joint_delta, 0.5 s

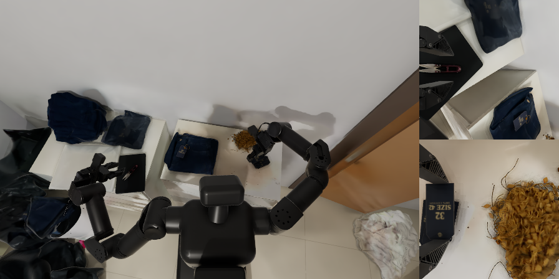R joints -93 -50 99 -87 -127 74 -36, 428 -256 39, 0 -1 -100, 47 -88 1, 92. L joints 24 40 52 -109 0 37 -83, 327 541 105, 55 -37 -75, -57 -82 -1, 46. Camera -135 33 1322, 47 0 -88, 1 -100 1

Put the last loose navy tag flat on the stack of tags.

R527456492486566491550491 L500500500500500500500499
